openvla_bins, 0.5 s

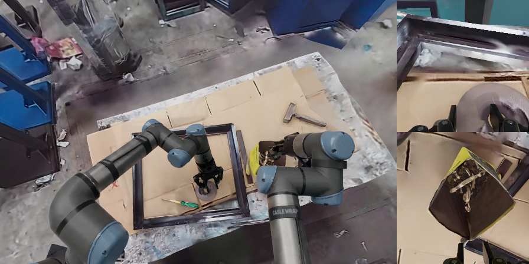R 294 55 887, -21 7 98, -78 59 -21, 26. L 64 258 1057, 24 86 45, -94 33 -12, 42. Camera 1098, 0 -32 -95

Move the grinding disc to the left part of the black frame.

128 128 128 128 128 128 73 128 122 111 128 128 128 7
